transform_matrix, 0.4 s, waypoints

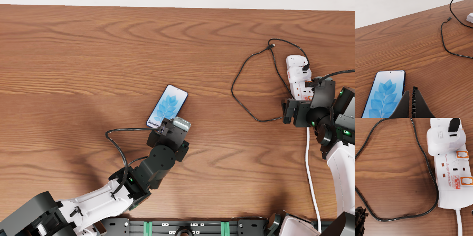R 344 -322 131, 69 7 -72, 4 -100 -6, 90. L 281 17 133, 86 -39 -32, -44 -89 -9, 0. Camera 29 37 898, 33 -2 -94, 1 -100 2
right matrix: 0.721 0.035 0.692 0.344 -0.018 -0.997 0.070 -0.322 0.693 -0.063 -0.718 0.131; gripper: 0.090
left matrix: 0.247 -0.438 0.864 0.281 -0.221 -0.894 -0.390 0.017 0.943 -0.095 -0.318 0.133; gripper: 0.000

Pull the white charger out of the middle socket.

right matrix: 0.913 0.028 0.408 0.418 0.021 -1.000 0.022 -0.380 0.408 -0.011 -0.913 0.130
left matrix: 0.186 -0.728 0.659 0.309 -0.409 -0.667 -0.622 -0.144 0.893 -0.154 -0.422 0.129
